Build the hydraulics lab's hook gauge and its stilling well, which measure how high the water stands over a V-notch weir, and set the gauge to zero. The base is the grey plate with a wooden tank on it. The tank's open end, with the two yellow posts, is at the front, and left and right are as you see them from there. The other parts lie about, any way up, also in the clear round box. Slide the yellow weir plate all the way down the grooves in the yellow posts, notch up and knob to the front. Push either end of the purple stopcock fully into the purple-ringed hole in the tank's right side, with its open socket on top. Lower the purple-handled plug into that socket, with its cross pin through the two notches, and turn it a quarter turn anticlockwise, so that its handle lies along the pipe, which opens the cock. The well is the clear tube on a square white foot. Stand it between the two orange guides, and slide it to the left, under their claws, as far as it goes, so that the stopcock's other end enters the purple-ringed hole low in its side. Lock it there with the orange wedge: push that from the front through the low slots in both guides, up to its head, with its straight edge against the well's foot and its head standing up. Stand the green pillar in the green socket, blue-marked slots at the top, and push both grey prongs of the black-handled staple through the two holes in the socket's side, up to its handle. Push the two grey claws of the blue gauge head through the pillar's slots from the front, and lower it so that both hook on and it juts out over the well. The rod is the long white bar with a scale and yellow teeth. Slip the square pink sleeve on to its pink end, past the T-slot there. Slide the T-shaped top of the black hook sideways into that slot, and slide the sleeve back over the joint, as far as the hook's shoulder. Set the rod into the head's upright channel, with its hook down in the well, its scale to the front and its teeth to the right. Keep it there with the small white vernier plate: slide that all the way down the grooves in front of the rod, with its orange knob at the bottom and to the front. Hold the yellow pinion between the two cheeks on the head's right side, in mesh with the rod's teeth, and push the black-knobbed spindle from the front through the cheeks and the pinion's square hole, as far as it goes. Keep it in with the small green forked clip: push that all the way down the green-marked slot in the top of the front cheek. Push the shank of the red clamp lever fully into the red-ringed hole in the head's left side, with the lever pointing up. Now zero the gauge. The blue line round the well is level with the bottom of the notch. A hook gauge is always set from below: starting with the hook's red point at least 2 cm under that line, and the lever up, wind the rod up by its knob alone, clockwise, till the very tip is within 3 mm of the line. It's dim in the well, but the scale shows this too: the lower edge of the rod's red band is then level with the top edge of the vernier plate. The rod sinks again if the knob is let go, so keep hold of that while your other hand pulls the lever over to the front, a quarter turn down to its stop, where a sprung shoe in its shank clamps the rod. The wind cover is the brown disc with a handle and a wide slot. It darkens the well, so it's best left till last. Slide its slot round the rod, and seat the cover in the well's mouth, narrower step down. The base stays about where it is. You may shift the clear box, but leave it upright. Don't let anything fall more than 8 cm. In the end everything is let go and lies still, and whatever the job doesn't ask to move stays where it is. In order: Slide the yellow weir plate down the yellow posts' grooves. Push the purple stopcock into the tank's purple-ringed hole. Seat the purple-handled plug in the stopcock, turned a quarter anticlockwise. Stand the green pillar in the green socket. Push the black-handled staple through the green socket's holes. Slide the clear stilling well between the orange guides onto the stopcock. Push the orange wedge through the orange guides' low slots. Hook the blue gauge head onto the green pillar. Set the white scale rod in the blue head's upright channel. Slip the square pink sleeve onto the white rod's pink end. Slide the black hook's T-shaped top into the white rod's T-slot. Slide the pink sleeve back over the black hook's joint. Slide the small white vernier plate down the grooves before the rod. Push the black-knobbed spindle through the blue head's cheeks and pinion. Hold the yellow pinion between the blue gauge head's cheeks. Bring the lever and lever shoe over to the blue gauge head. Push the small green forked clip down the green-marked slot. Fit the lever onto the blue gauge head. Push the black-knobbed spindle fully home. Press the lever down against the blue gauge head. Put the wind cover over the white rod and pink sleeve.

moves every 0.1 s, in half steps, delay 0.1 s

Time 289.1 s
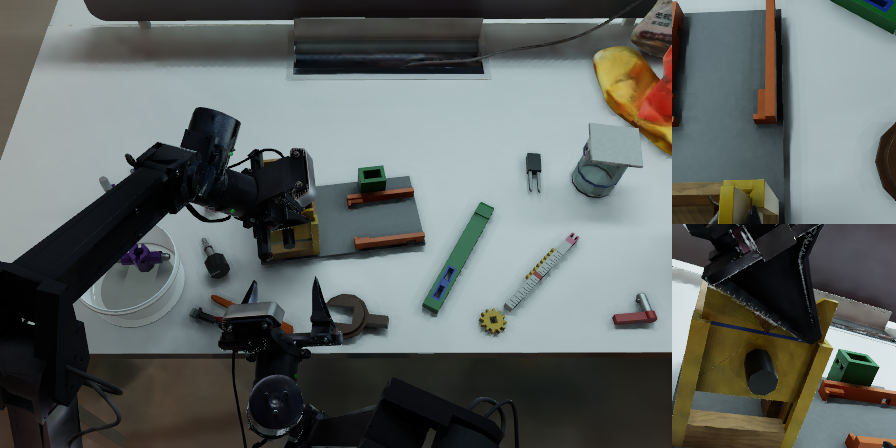C559 R482691341504498600597475496088 L488686364572568513514504401004

L501506481
L502506483
L502506485494504501497
L504506484494504501497
